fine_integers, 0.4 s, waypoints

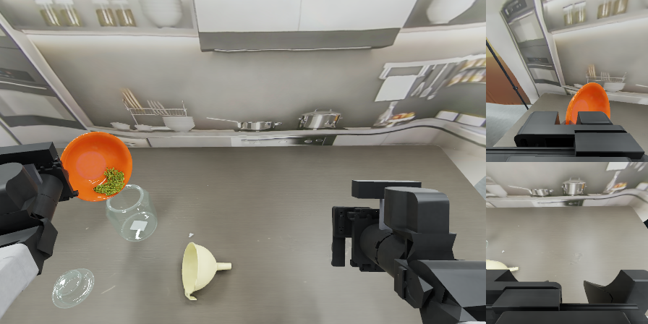R 338 -230 222, 73 -2 -68, -3 -100 0, 74. L 511 395 253, 95 29 -12, 28 -95 -9, 5. Camera 94 -16 694, 72 0 -69, -1 -100 0
33835,-23046,22230,28680,-418,12448,7400,51137,39547,25281,-21691,-2304,-18878,507

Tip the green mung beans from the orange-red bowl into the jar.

33834,-23046,22203,28689,-412,12419,7400,49599,37943,25651,-20770,-1595,-18956,0
